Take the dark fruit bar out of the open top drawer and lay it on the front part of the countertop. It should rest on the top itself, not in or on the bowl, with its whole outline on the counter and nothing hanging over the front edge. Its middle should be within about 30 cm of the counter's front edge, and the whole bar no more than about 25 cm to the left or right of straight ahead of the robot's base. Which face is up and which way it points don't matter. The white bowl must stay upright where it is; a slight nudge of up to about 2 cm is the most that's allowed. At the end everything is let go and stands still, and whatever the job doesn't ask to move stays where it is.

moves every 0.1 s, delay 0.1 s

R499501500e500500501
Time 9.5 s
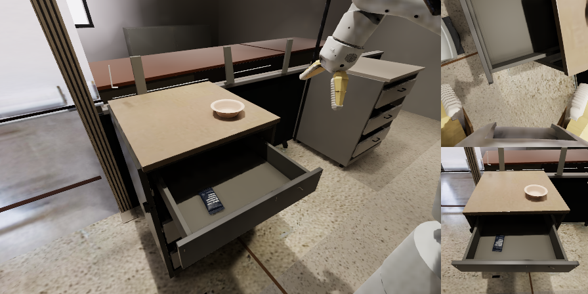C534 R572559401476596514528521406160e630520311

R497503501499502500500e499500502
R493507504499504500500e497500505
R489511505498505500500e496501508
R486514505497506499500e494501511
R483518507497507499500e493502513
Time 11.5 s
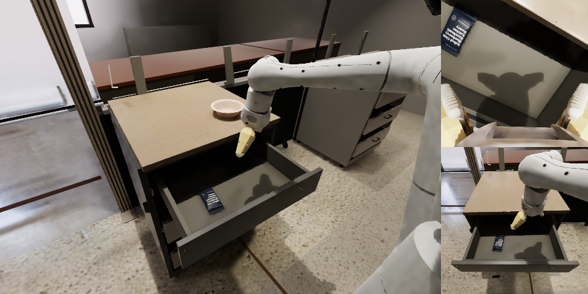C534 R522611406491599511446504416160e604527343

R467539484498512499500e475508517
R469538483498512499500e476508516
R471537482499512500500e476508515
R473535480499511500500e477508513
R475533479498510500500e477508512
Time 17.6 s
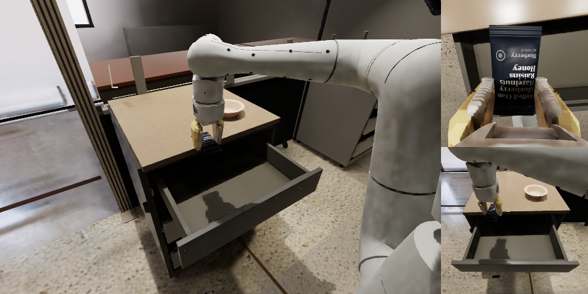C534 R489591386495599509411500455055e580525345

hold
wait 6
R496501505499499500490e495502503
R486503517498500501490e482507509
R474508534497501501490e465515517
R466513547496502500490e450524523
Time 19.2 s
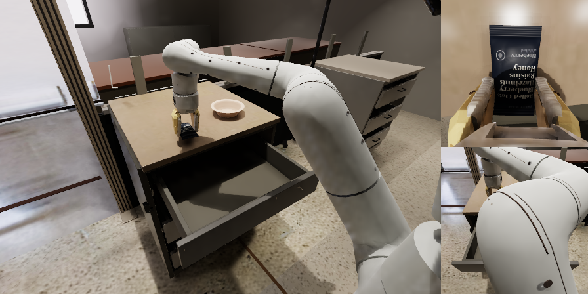C534 R467599418494600506411498455055e548543358

R487511521503500499490e478521507
R495504508e491508503
hold
hold
hold
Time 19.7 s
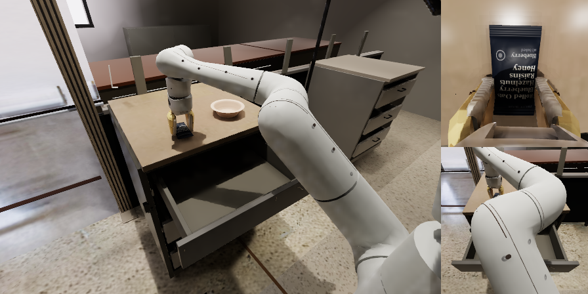C534 R462603425495599509411500454055e539551361

hold
R500504500
R500508500
R501508500
R501504501
R501502501500499500540e497495494
R501502501500499500540e496495494
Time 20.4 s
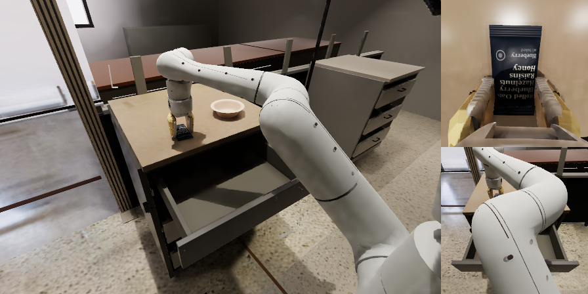C534 R462605425494599509411499454058e539551361

R501502501501500499534
R500501500500500500514
hold
hold
hold
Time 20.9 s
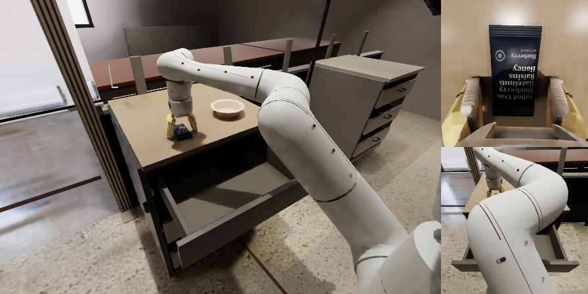C534 R462606425495599509412499453094e538550360

hold
R501488499
R502476498
R507459493
R513450488
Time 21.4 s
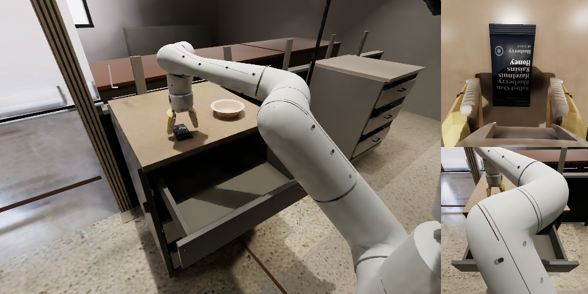C534 R464597424495600508412500453094e540547358

R521448482e514469477
R528453477e523461471
R519473486
R506492495
R499503498
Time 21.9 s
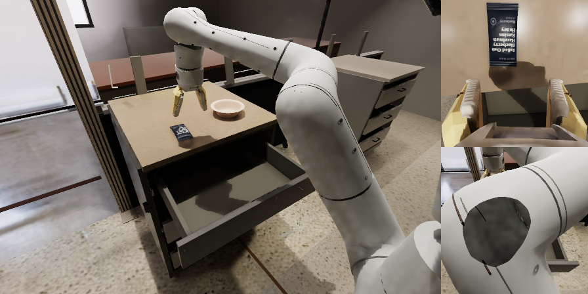C534 R473579417494599509412499453094e545537351

hold
hold
hold
hold
hold
